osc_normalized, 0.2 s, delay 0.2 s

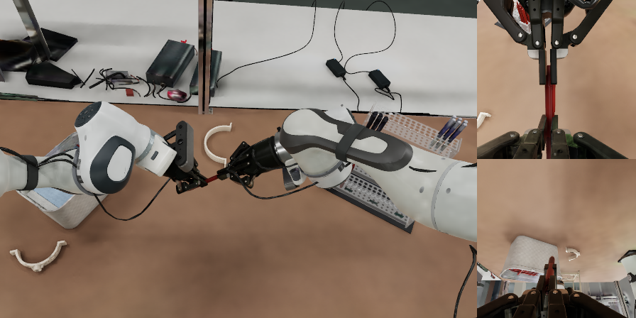R 493 -53 298, -2 77 -64, -100 -3 0, 8. L 491 0 265, 2 -64 -77, -100 -3 0, 9. Camera -10 -6 1097, 57 -9 -82, -3 -100 9

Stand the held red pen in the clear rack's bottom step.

[0.002, -0.001, -0.001, 0.000, 0.000, 0.000, 0.99, -0.006, 0.002, 0.003, 0.000, 0.000, 0.000, 0.43]
